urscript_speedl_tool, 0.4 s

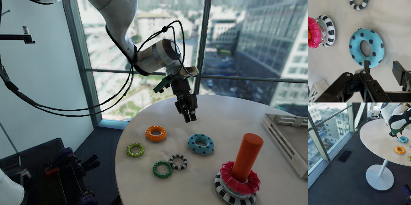R 147 355 518, 25 76 -59, -31 65 70, 42. Camera 432, 0 47 88, 100 0 0

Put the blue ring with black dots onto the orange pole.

speedl(in_tool([-0.002, 0.000, 0.102, -0.01, -0.02, 0.02]), a=5)
rq_move(135)
